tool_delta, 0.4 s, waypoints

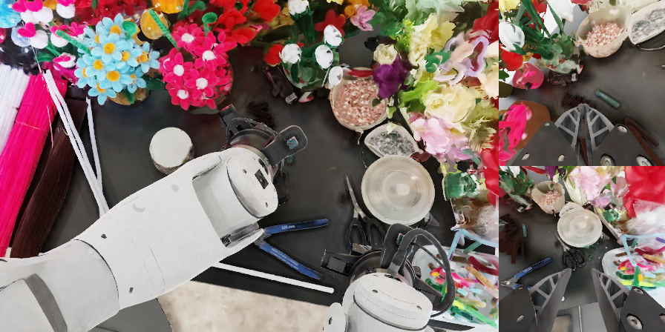R 170 976 131, 17 88 44, 94 0 -35, 35. L 24 1024 316, 23 81 54, 53 36 -77, 0. Camera 1059, 0 97 26, 100 0 0

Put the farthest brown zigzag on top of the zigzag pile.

R500500500500500500501 L503494503505493442533
